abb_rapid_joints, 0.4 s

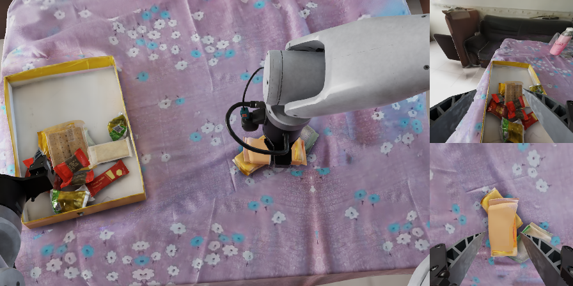R joints 13 -35 -50 -108 70 49 12, 328 -241 44, -1 0 -100, 88 -48 -1, 62. L joints 98 -56 -82 -126 -52 51 28, 452 186 168, 80 -15 -58, -16 -99 4, 83. Camera 100 2 825, 34 -17 -93, -44 -90 0
T_ROB_R: MoveAbsJ [12.6,-35.3,-50.2,-107.8,69.8,48.7,11.8], vmax, fine, tool0;
T_ROB_R: g_MoveTo 61.7;
T_ROB_L: MoveAbsJ [97.8,-56.3,-81.7,-126.3,-52.5,50.9,28.0], vmax, fine, tool0;
T_ROB_L: g_MoveTo 82.6;

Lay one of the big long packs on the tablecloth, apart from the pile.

T_ROB_R: MoveAbsJ [13.2,-38.2,-53.9,-106.4,72.7,45.2,9.8], vmax, fine, tool0;
T_ROB_R: g_MoveTo 60.6;
